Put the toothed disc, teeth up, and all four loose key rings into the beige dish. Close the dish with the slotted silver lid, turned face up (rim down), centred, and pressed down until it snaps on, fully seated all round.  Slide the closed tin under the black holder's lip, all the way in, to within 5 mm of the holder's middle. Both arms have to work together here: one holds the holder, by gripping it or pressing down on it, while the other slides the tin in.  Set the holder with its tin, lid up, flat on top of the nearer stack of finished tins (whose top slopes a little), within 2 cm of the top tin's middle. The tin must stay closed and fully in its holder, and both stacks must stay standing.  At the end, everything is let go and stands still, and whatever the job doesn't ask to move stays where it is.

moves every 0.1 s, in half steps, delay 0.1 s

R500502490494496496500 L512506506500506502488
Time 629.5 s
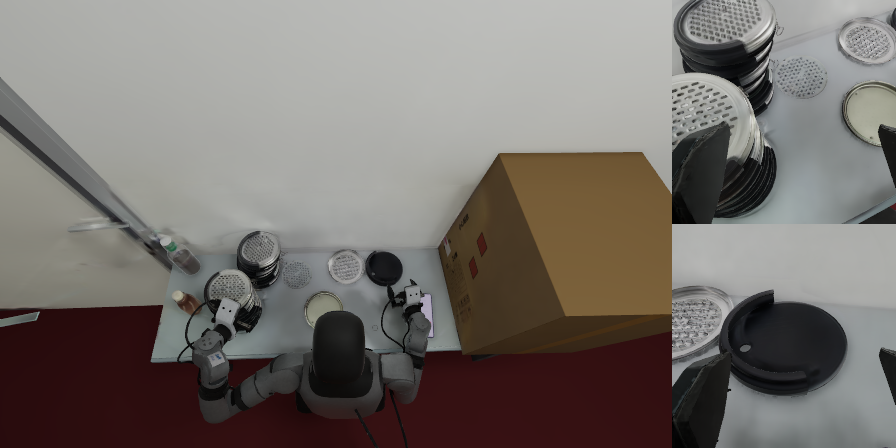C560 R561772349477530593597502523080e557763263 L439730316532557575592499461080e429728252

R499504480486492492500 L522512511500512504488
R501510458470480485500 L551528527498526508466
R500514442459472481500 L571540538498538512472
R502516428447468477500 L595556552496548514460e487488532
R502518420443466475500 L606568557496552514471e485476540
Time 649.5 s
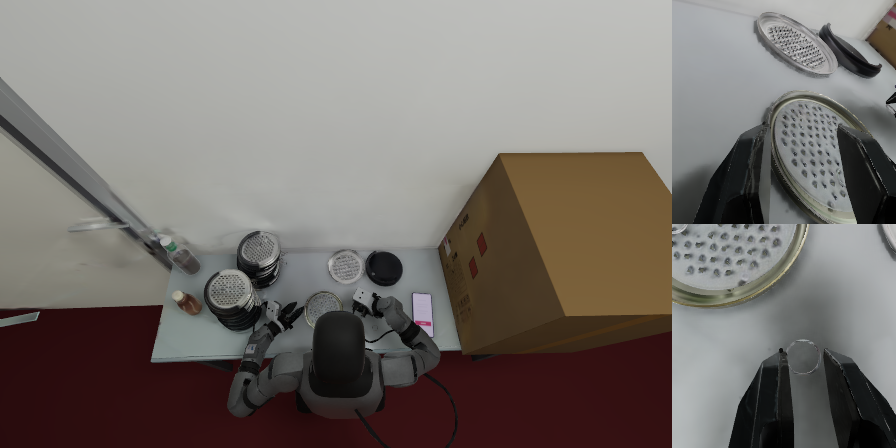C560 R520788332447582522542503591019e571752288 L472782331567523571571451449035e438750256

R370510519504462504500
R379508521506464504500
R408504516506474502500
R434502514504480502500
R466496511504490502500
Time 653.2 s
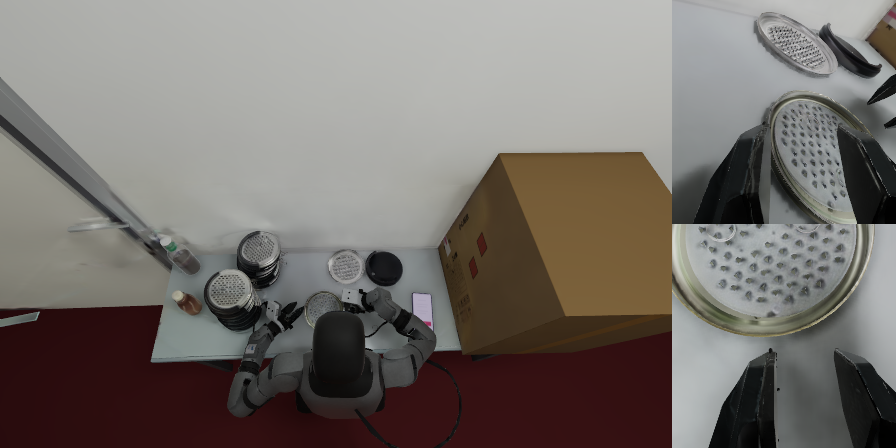C560 R518790330446584507515502599030e571747295 L472782331567523571571451449035e438750256

R639490468504492500500
R641490472504492500500
R647492476506494498500
R644492480506494496500
R642494482506496496500
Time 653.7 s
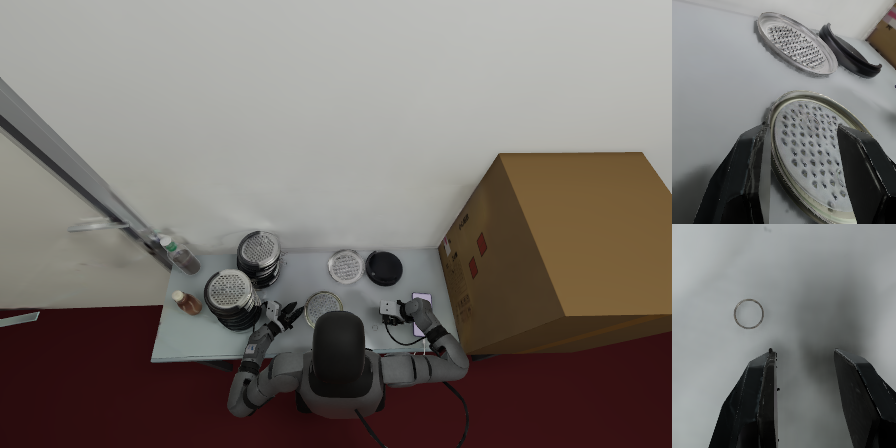C560 R550791321449586503510503599030e586736278 L472782331567523571571451449035e438750256

R612494489506496496500
R586494490
R550494497
R530496497
R514496500
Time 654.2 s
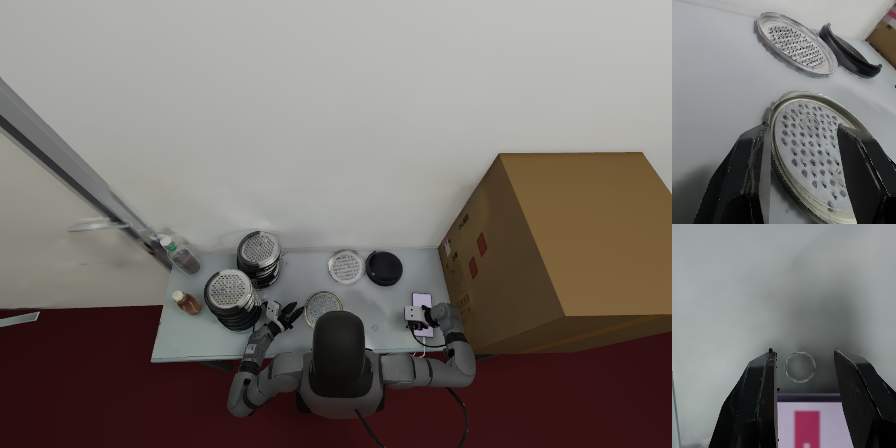C560 R568791317450586503507501600030e588732273 L472782331567523571571451449035e438750256

R510496502
R510496502
R510496502
R508496500
R506498500
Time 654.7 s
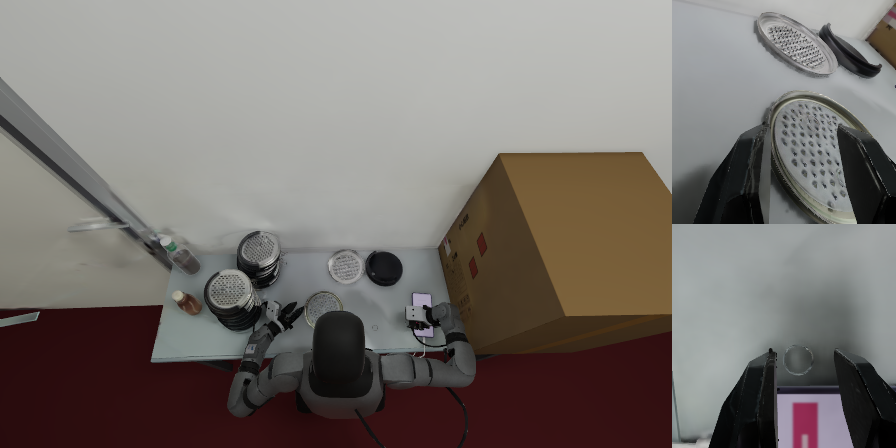C560 R569791318450587504507500600030e588732273 L472782331567523571571451449035e438750256

hold
hold
hold
hold
R500508500
R500516498
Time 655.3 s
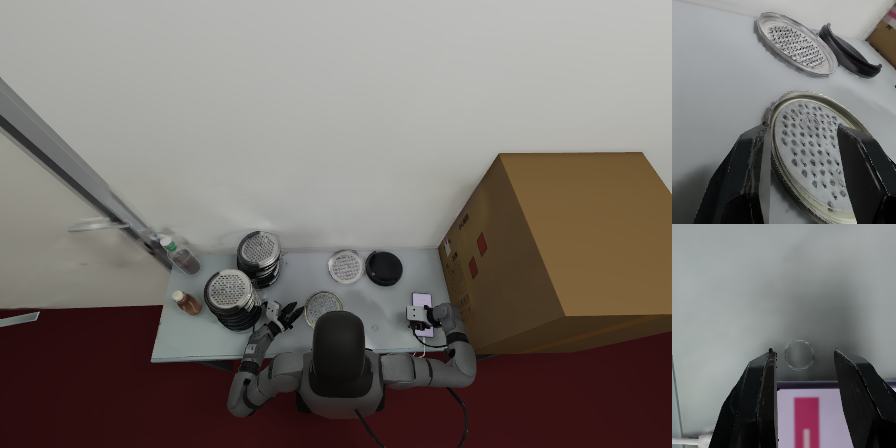C560 R570791317450587504508500600030e588732273 L472782331567523571571451449035e438750256

R500528496
R498536494
R500530496
R500522496
R500514496
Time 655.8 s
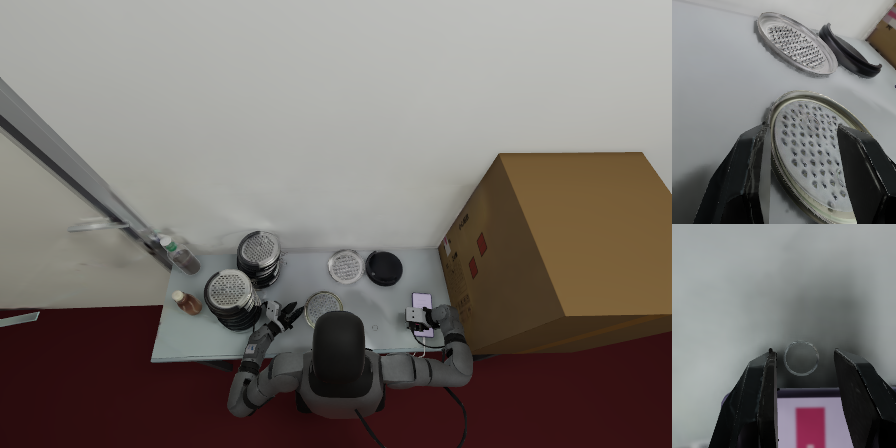C560 R570795317450586504508500600030e587735274 L472782331567523571571451449035e438750256

R498510496
R498508496498500500484
R496508494498500500484
R496508494498500500490
R496508494
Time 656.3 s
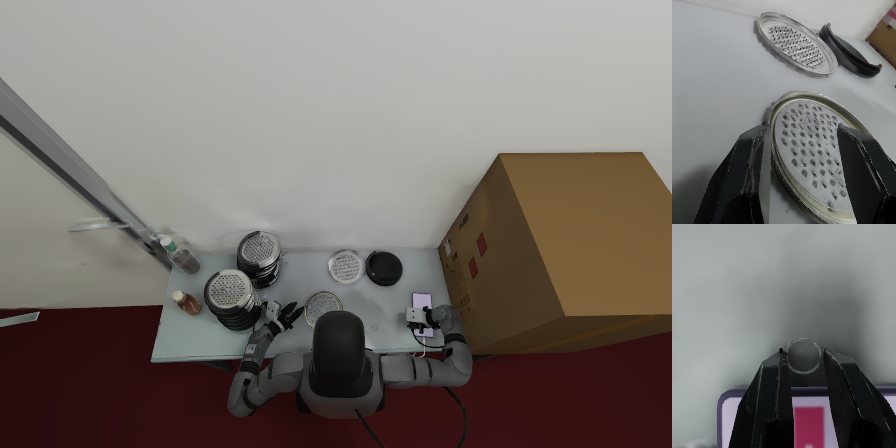C560 R570796318450586505508499600019e587735274 L472782331567523571571451449035e438750256

R498508494
R498506494
R498496494496500500506
R498488494
R486470496
R476454501
R434454512504500506500
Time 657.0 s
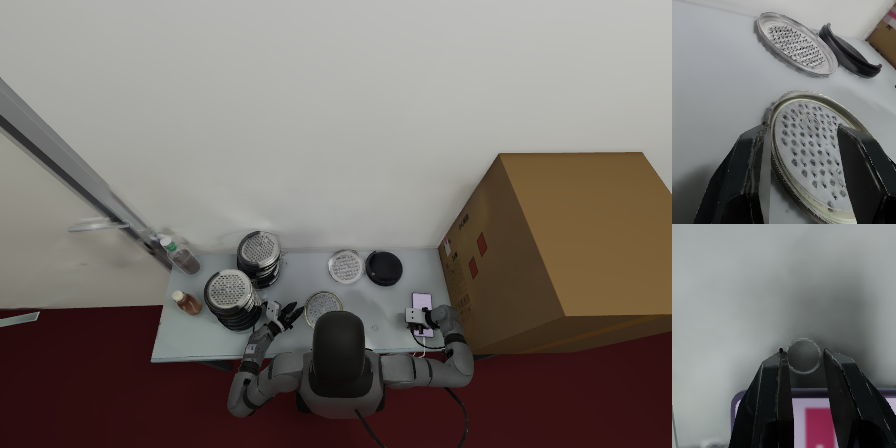C560 R569794316451587502508502600019e587734274 L472782331567523571571451449035e438750256

R398466517504500508500
R362482520504500510500
R348492518502500510500
R342500510500500508500
R348504508498500506500
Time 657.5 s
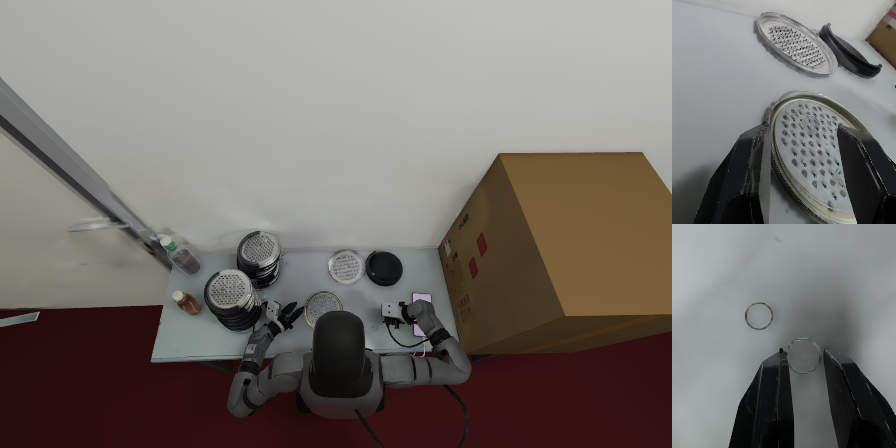C560 R543789320444583505508500600019e585737277 L472782331567523571571451449035e438750256

R348506504498500504500
R350508504498500504500
R360508504500498502500
R368508505500498502500
R404508505
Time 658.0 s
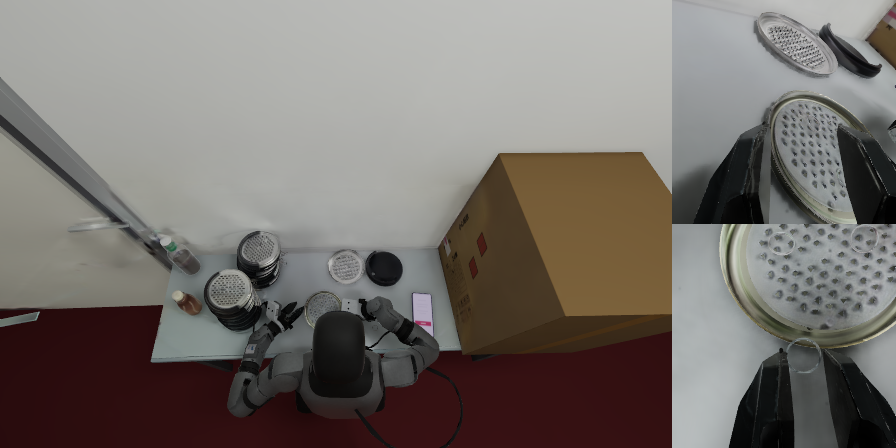C560 R509789323439579504508501600019e571751291 L472782331567523571571451449035e438750256

R434506504500500500500
R470504505
R482498504
R492494504
R492490504506498502500
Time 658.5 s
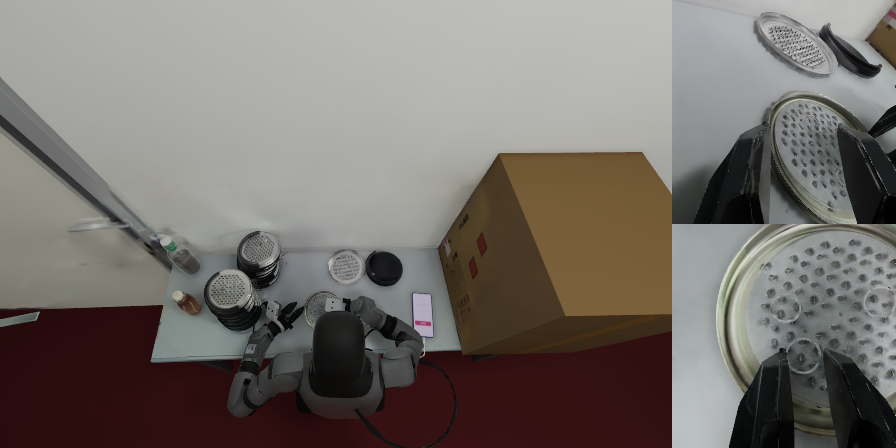C560 R499791323440580503509503600019e561755296 L472782331567523571571451449035e438750256

R492490502506498502500
R490490502506496502500
R492492500
R494494500
R496496500
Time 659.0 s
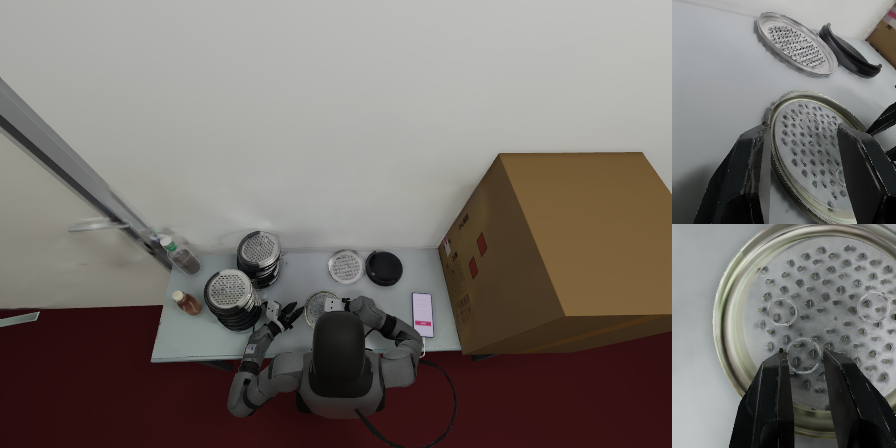C560 R498790324440580504508501600019e560755297 L472782331567523571571451449035e438750256

hold
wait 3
R500508498
R500518498
R500526498
R502530500
